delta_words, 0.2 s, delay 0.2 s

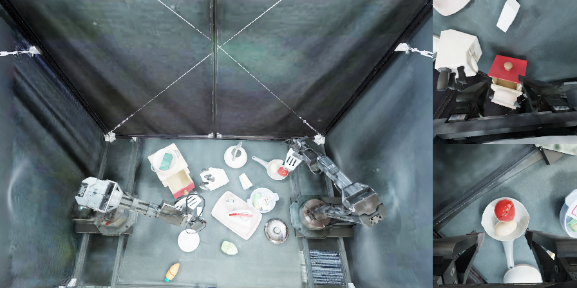R 345 1097 447, 1 100 -2, -56 -1 -83, 55. L -138 1132 299, -5 80 60, -80 33 -50, 60. Camera 1246, 0 89 45, 100 0 0

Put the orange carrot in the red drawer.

R right 0 open 1 L up 12 tipright 1 open 1
